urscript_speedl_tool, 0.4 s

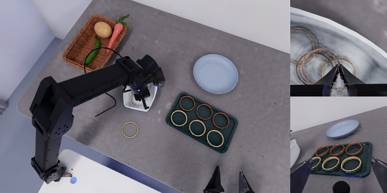R 262 646 -5, 13 18 97, 93 32 -18, 88. L -12 746 299, 17 98 4, 29 -1 -96, 3. Camera 784, 0 93 36, 100 0 0

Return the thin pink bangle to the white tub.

speedl(in_tool([0.000, 0.000, 0.000, 0.00, 0.00, 0.00]), a=5) # right
rq_move(0) # right
speedl(in_tool([0.000, -0.001, 0.008, 0.02, 0.01, 0.00]), a=5) # left
rq_move(214) # left
